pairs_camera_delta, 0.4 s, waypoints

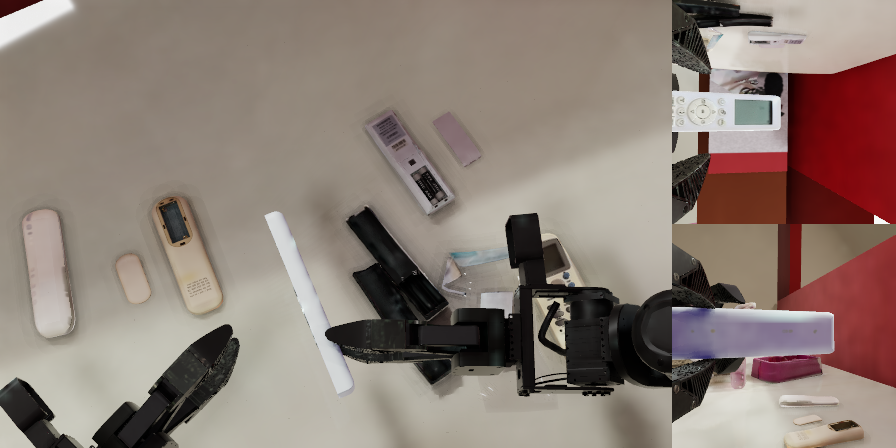R -4 114 1000, -100 0 4, 4 25 97, 48. L -93 105 1000, 67 -71 21, 1 -28 -96, 73. Camera 1181, 0 -27 -96

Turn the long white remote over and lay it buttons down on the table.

R: position x=+34 y=-27 z=+25 rotation rx=+5.4 ry=+9.3 rz=-3.9 grip=-45 | L: position x=-20 y=+24 z=-9 rotation rx=+0.2 ry=+0.4 rz=+0.1 grip=+1
